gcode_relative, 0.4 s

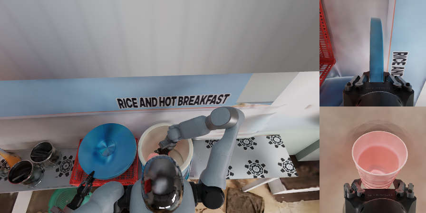R 239 14 193, -31 40 -86, 83 56 -4, 77. L 145 354 400, 90 -44 0, 0 0 100, 32. Camera -120 9 1395, 56 -2 -83, -5 -100 -1

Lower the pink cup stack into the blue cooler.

T1 G91 G1 X-0.9 Y-3.0 Z-35.7 A-0.1 B-0.1 C0.1 S70.0
T2 G91 G1 X0.0 Y0.0 Z0.0 A0.0 B0.0 C0.0 S15.6
